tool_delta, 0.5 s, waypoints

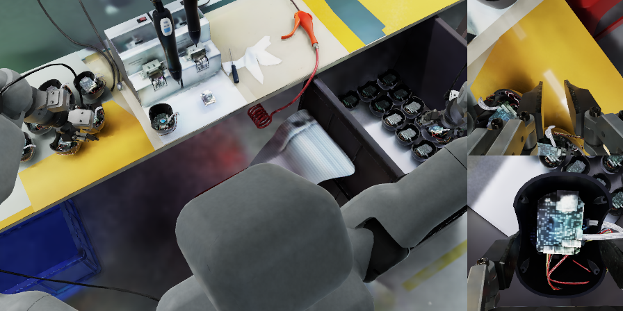R 575 1088 651, 8 97 25, 94 0 -34, 68. L -360 995 586, 30 93 22, 0 23 -97, 19. Camera 1089, 0 88 47, 100 0 0

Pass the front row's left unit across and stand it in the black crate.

R476529647499501503485 L373524456493489520501
